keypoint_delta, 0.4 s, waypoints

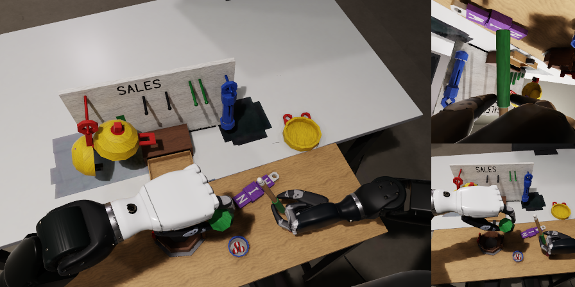R 130 731 277, -66 47 59, -54 25 -80, 14, tips -31 90 169, -32 130 175, -32 98 117, -52 101 114, -69 103 109. L 8 540 176, 54 83 11, 74 -54 40, 35, tips -7 84 174, -7 139 185, 6 98 122, 25 101 123, 44 103 122. Camera 862, 0 87 50, 100 0 0

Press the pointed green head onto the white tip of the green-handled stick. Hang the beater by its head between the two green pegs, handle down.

R487498505462464479482463501i500501500 L499500500472520487525482515i500500500
